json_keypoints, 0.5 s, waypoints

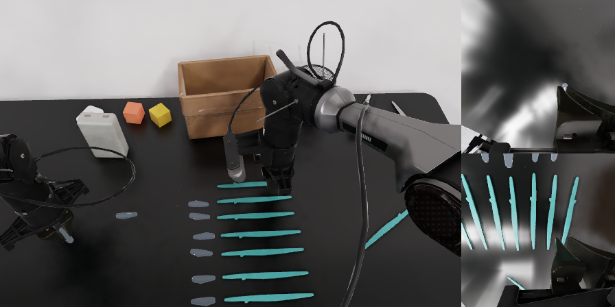R 386 -48 36, 0 1 -100, 99 11 0, 17. L 291 327 19, 0 0 -100, 73 -68 0, 8. Camera 22 29 593, 61 0 -79, -1 -100 -1
{"right": {"points": [386.3, -49.0, 156.4, 368.0, -50.2, 36.4, 404.7, -46.0, 36.4]}, "left": {"points": [290.6, 327.9, 138.9, 300.7, 318.0, 18.9, 280.5, 336.8, 18.9]}}

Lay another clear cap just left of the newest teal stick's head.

{"right": {"points": [315.6, -153.0, 171.7, 284.1, -172.4, 51.3, 353.9, -141.6, 52.3]}, "left": {"points": [302.1, 303.0, 166.6, 312.8, 299.4, 46.7, 293.8, 305.8, 46.5]}}
